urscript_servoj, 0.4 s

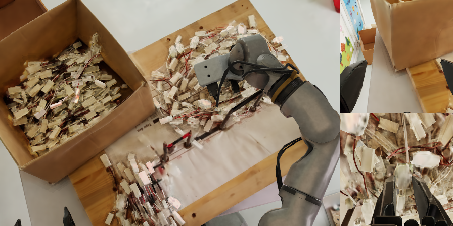R joints -90 -73 89 21 29 21 72, 328 -251 50, 10 8 -99, 97 -23 8, 19. L joints 31 60 72 -51 -105 55 11, 231 215 147, 92 -23 -32, -24 -97 1, 82. Camera 107 19 873, 25 -14 -96, -48 -87 0
servoj([-1.5768, -1.2754, 1.5588, 0.3664, 0.4976, 0.3664, 1.2643]) # right
rq_move(196) # right
servoj([0.5362, 1.0524, 1.2527, -0.8911, -1.8239, 0.9685, 0.1849]) # left
rq_move(0) # left

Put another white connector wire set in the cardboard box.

servoj([-1.6620, -1.2892, 1.5655, 0.3841, 0.4835, 0.3667, 1.3649]) # right
rq_move(255) # right
